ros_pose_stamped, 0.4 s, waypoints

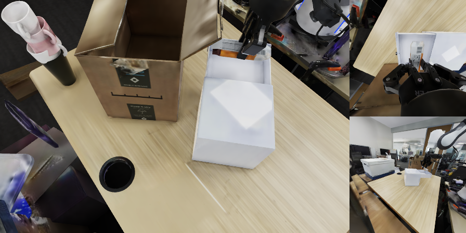R 440 -16 201, 9 -11 -99, 77 64 0, 34. Camera 819 174 620, -30 -34 -89, -75 66 0
pose: {position: {x: 0.4404, y: -0.0162, z: 0.2007}, orientation: {x: 0.425, y: 0.902, z: -0.032, w: 0.067}}
gripper: {position: 0.0339}

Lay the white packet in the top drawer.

pose: {position: {x: 0.4389, y: -0.0130, z: 0.1878}, orientation: {x: 0.424, y: 0.903, z: -0.030, w: 0.067}}
